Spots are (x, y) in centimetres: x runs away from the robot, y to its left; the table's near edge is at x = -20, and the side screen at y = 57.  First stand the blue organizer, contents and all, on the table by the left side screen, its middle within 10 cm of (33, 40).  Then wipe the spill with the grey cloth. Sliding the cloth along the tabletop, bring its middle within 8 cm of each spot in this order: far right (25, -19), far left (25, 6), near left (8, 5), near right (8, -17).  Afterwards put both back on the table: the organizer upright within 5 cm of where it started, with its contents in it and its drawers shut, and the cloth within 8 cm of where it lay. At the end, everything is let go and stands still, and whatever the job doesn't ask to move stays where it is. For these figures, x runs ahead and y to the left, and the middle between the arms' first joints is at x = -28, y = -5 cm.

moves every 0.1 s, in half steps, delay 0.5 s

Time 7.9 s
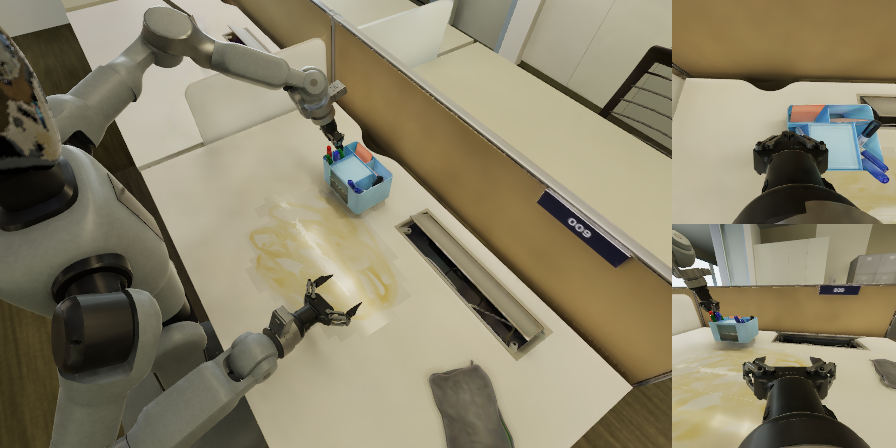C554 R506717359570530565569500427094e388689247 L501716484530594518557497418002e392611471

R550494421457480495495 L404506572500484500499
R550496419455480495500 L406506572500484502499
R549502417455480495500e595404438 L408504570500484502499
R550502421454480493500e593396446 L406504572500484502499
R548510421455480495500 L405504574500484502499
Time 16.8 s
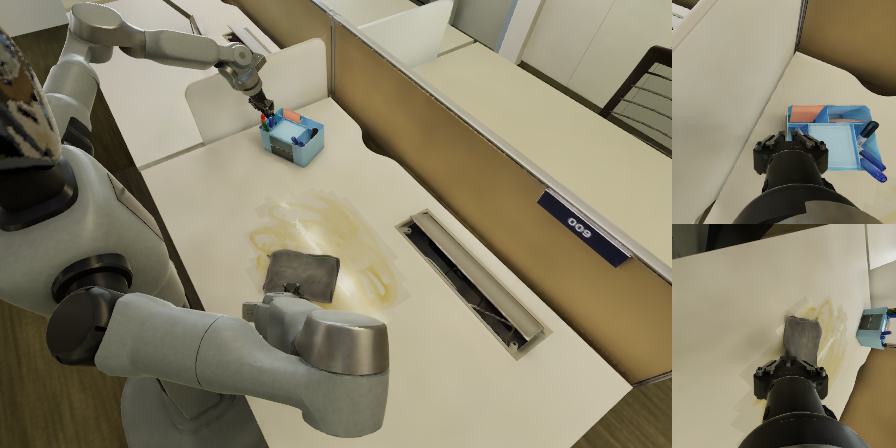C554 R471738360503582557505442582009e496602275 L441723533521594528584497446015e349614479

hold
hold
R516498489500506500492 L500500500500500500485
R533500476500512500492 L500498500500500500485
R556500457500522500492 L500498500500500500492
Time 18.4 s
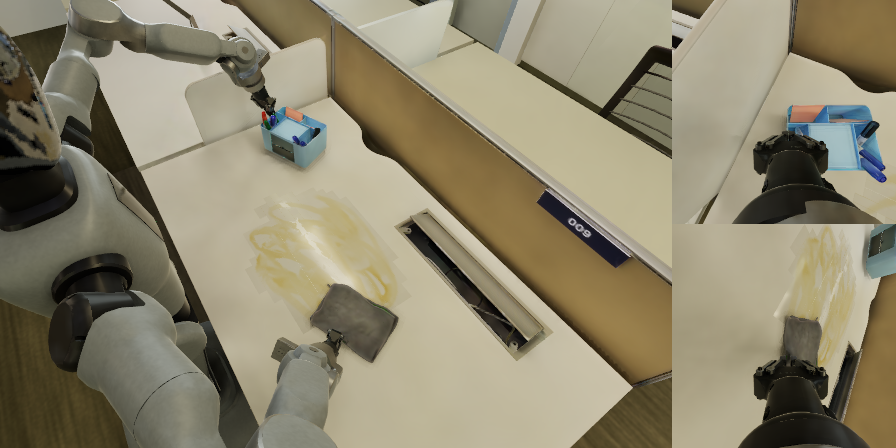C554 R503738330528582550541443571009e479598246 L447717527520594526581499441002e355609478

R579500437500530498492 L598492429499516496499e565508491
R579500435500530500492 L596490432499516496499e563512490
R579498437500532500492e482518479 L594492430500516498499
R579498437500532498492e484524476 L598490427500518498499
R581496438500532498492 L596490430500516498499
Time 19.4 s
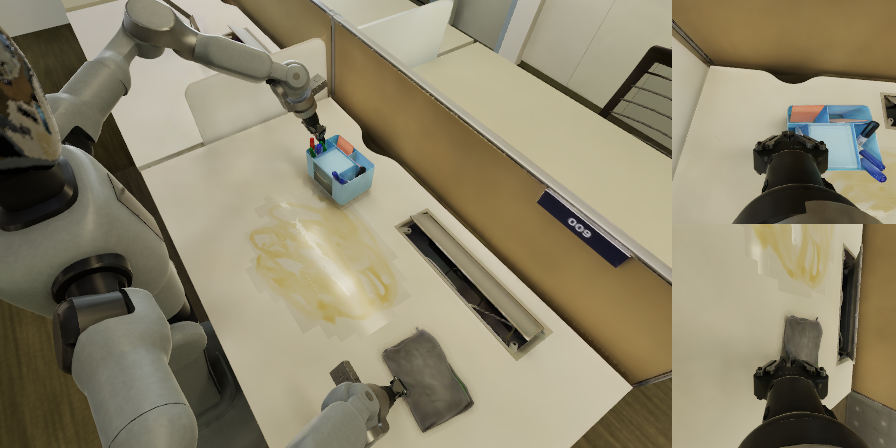C554 R540738299550582528572443539009e471603235 L493717489527594519559499419002e388609472

R514502486500508500492 L514518498
R505502493 L510518500
L508508499
L506500499
hold
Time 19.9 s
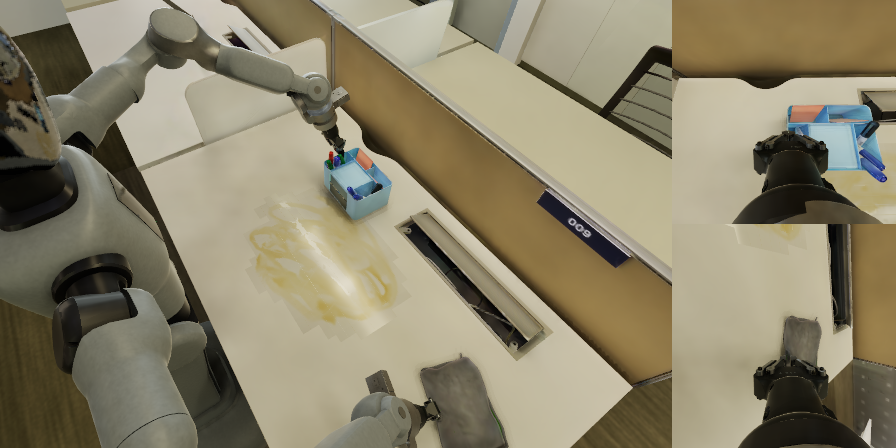C554 R555737288555582518578443524009e469608233 L505721479529594516552499415002e400612468

hold
hold
hold
hold
R500498500500500500516 L502500500500500498514
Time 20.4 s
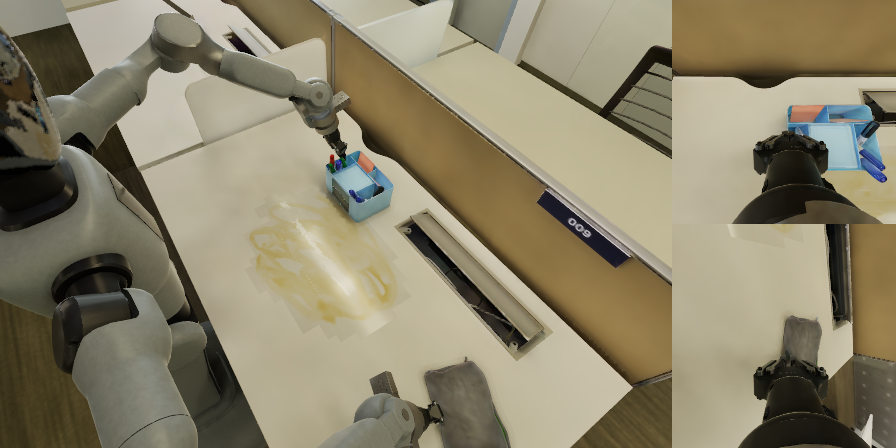C554 R556737287555582517578442524009e469609232 L506723479530594516553498415002e401614467

R500498500500500500516 L500500500500500498514
R483484495500500500514 L496482499498500500511
R464470492500498500505 L494462501
R452460490502498489538 L498432500
R449456488505498479537 L496420499
R433460485509498470527 L485418494
R431456485512498464509 L474420490
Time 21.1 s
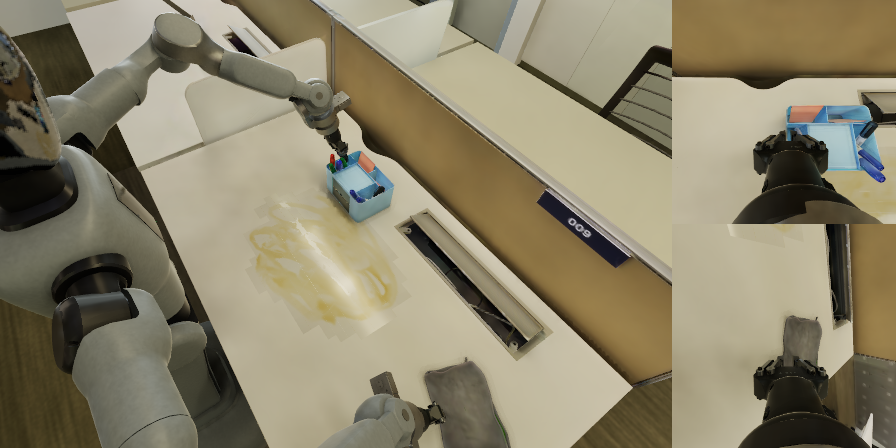C554 R555737286555582516579442523023e469606233 L506723479530594516553497415014e400612468

R433474485510500472500 L452430481
R448482490507500481500 L440436477
R473490496504500489500 L446454478500500500536
R486500500 L458466480500502500536
L476486490500502500526
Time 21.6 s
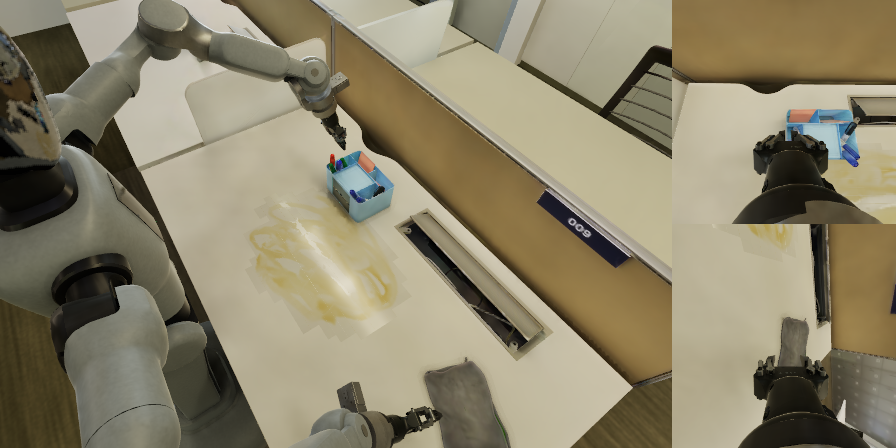C554 R544724283573565522562424519060e465595234 L503704478530594516553497415014e394604469

L490496500502500500509
L496502501
hold
hold
hold
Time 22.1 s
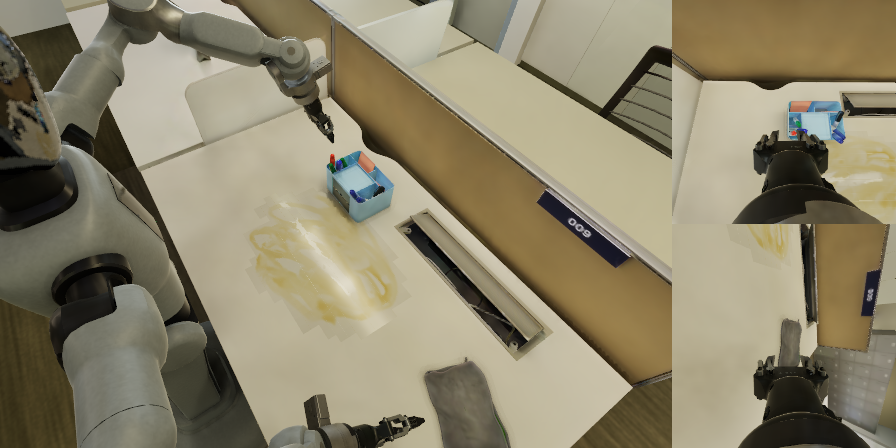C554 R537722281579557524555418517060e464594233 L493693474531594516553497415049e383598472

hold
hold
hold
hold
hold
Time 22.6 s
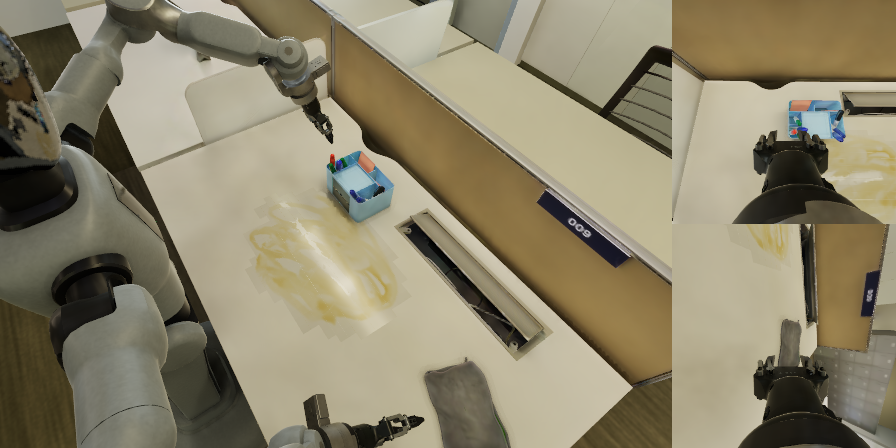C554 R537722281579557524555418517060e464594233 L492693474530594516553498415051e382597472

hold
hold
hold
hold
hold
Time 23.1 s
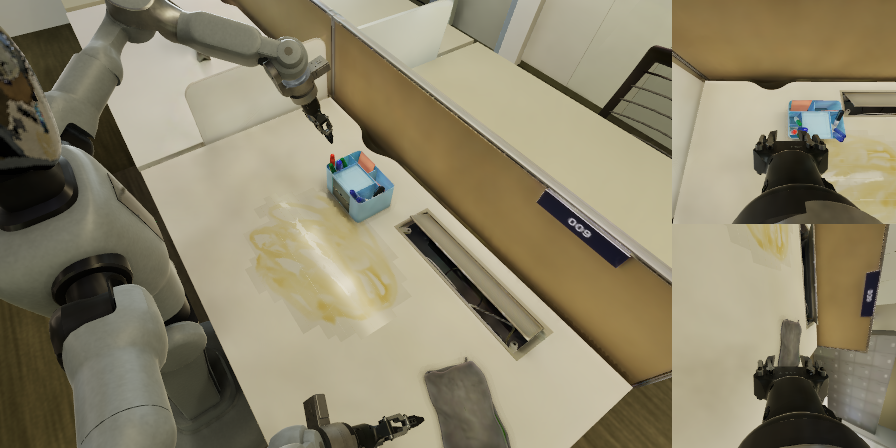C554 R537722281579557524555418517060e464594233 L492693474530594516553498415051e382597472

hold
hold
hold
hold
hold
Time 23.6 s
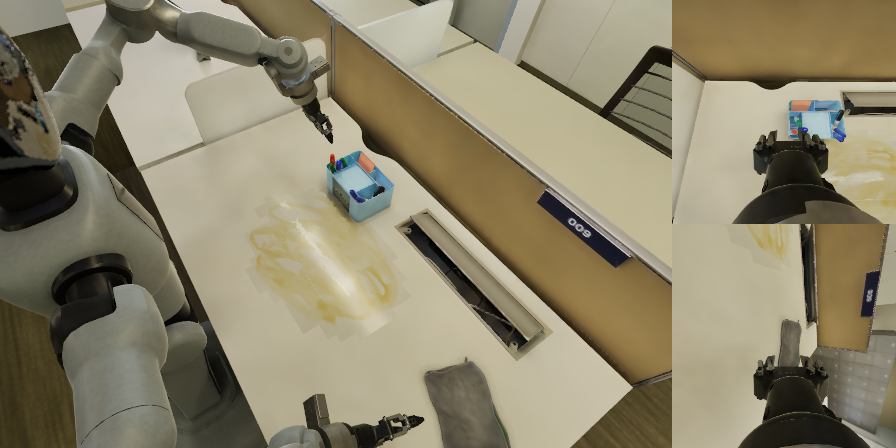C554 R537722281579557524555418517060e464594233 L492693474530594516553498415051e382597472

done
